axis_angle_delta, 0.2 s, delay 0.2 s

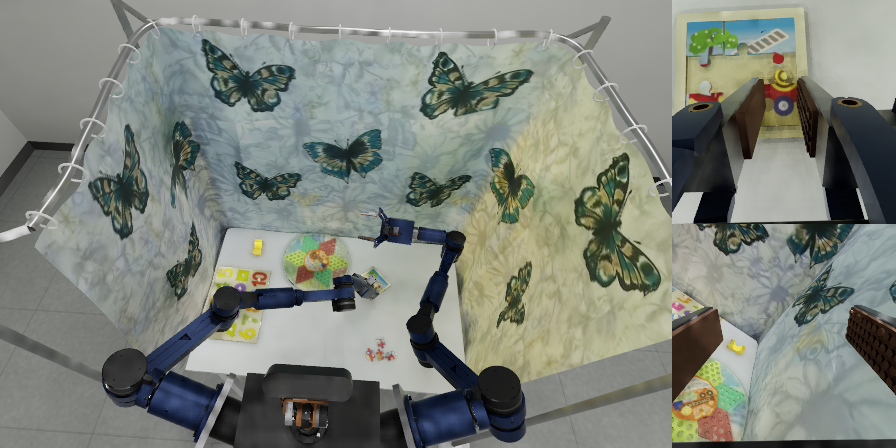R 586 -105 325, 11 99 -1, 75 -7 66, 75. L 484 -178 35, 33 -38 -86, -76 -65 0, 21. Camera -146 -44 1390, 57 2 -82, 6 -100 2

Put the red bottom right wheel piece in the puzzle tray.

right position: -0.2 0.2 -0.1; rotation: 0.08 0.77 0.64 0.3; gripper: 7.5
left position: 0.4 0.1 -0.2; rotation: 0.04 -0.10 0.99 0.5; gripper: 1.8
